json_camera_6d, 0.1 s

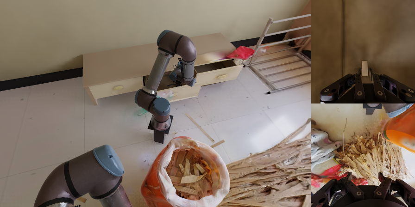R 151 626 307, 47 63 61, 27 -77 58, 88. L 227 -160 1596, 0 59 81, -26 -78 57, 29. Camera 1349, 0 -59 -81
{"right": {"position": [0.151, 0.626, 0.307], "rotation": [-0.838, 0.108, 0.535, 0.272, -0.768, 0.581], "gripper": 0.088}, "left": {"position": [0.227, -0.160, 1.596], "rotation": [-0.966, 0.207, -0.153, -0.257, -0.780, 0.570], "gripper": 0.029}}

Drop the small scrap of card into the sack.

{"right": {"position": [0.151, 0.626, 0.307], "rotation": [-0.838, 0.108, 0.535, 0.272, -0.768, 0.581], "gripper": 0.088}, "left": {"position": [0.224, -0.155, 1.599], "rotation": [-0.965, 0.210, -0.156, -0.262, -0.779, 0.570], "gripper": 0.029}}
